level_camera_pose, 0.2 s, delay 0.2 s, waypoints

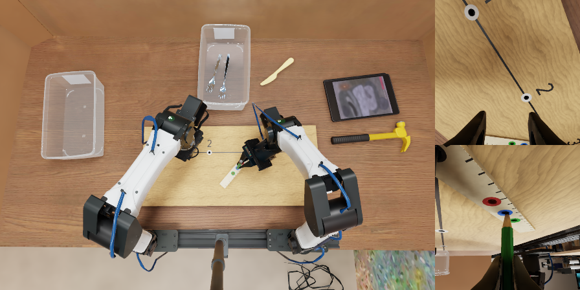R 64 838 104, -63 70 -34, 44 -4 -90, 10. L -106 790 156, 1 100 0, 52 0 86, 35. Camera 919, -2 98 20, 100 2 0
R516710276437570466544496410010 L474697289501600500552500586035

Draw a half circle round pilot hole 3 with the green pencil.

R527712272446574460556496417000 L474698289500600500552500585034
